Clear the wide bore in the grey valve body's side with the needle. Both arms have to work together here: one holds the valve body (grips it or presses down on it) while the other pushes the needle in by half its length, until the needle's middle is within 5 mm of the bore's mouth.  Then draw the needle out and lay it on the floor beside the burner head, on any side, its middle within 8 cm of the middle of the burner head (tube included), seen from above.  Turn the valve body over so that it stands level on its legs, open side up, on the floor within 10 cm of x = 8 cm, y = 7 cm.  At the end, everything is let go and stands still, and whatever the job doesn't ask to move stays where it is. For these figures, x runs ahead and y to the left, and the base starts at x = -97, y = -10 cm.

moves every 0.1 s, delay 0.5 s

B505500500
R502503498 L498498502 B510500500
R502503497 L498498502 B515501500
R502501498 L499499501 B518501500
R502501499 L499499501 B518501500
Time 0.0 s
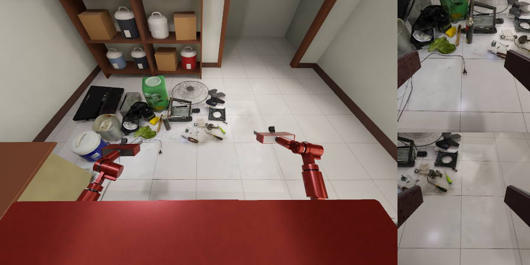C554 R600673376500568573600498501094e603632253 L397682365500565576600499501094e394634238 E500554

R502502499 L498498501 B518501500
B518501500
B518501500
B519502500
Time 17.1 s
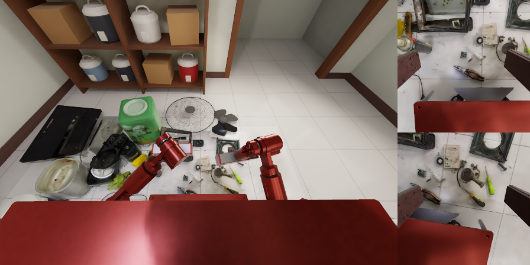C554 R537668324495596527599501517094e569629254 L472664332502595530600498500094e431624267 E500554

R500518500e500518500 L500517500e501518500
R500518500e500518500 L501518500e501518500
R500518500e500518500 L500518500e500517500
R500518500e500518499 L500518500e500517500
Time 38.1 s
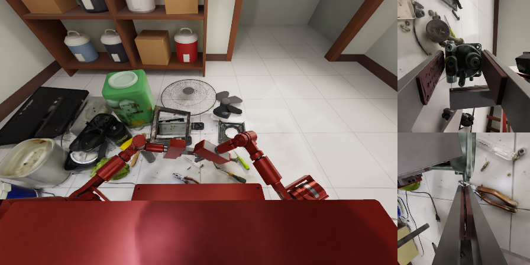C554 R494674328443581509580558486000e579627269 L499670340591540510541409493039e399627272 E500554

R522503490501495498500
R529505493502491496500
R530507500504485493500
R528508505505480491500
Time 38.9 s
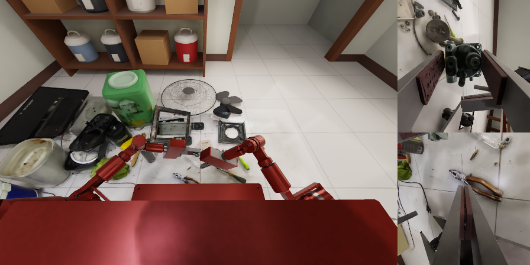C554 R504675319445584505584555496000e586629266 L499670340591540510541409493039e399627272 E500554

R529508508505477489500 L503452502497499477500
R529508508505477489500 L503448502496499475500
R528508508506478490500 L503448502496500476500
R528508508506478490500 L503449502497500477500
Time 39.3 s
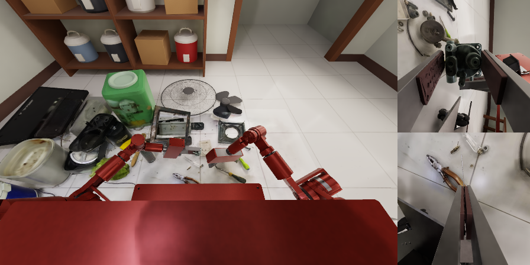C554 R517679322461592496586538534000e591624277 L499664340595531510531405494039e400627272 E500554

R529509507505478489500 L503448502497499476500
R529508508506478489500 L503447502497499475500
R529514508505480491500 L502470501498500485500
R529521508504483492500 L501492500499500496500
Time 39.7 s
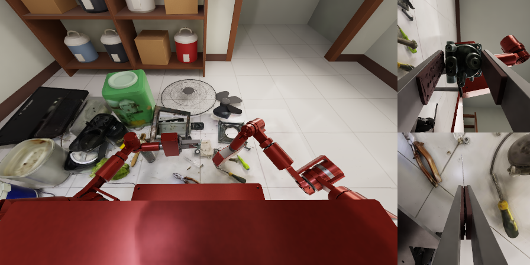C554 R529682326478597494573521565000e594619285 L500643341599497510497400499039e404627271 E500554

R525532507502491495500 Le491500503
R520540507501496498500 Le490500504
R512543503
R505542500
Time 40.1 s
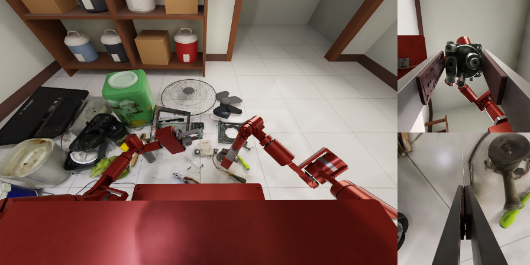C554 R541687329495600497550505587000e597617288 L501624342594467511467406502039e410626272 E500554

R501537499
R500534499e483507491
R500526499e484506492
R499518498 Le492499504
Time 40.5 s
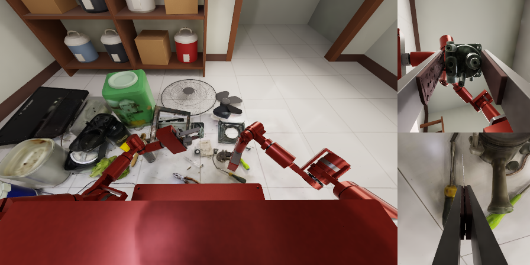C554 R550702333500600500542500591000e598618286 L501624341594467512467406503039e409626272 E500554

R499513500 Le492499505
R499511500
R499506500
R500502500
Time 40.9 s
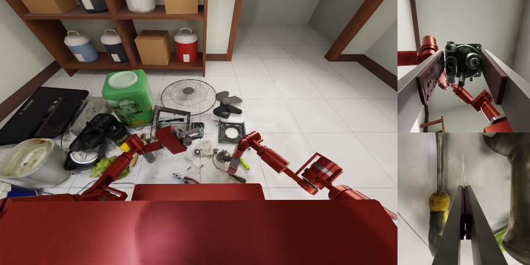C554 R551716332500600500542500591000e594621283 L501624341594467512466406503039e408626273 E500554

hold
hold
R500500500500500500512
R500501500500500500512
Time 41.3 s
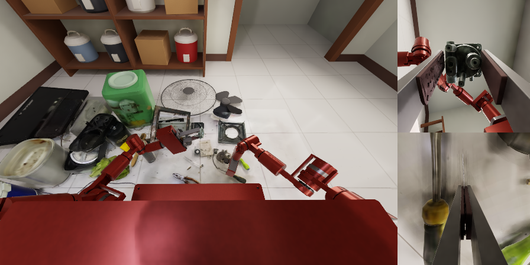C554 R550720332500600500542500591000e591621283 L501624341594467512467406503039e407626273 E500554

R500501500500501500505
hold
hold
hold
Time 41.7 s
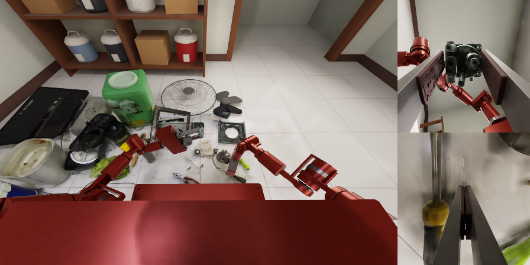C554 R550720332500600500542500591007e591621283 L501624341594467512466406503039e407626273 E500554

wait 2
R500491500
R500482500
R501465500
R501451500
R502445501
R502443501
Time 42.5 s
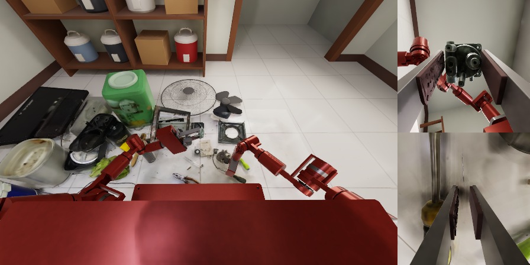C554 R550720332500600500542500591012e591621283 L501624341594467512466406503039e407626273 E500554

R502468501
R500493501e497501499
Re496503497
hold
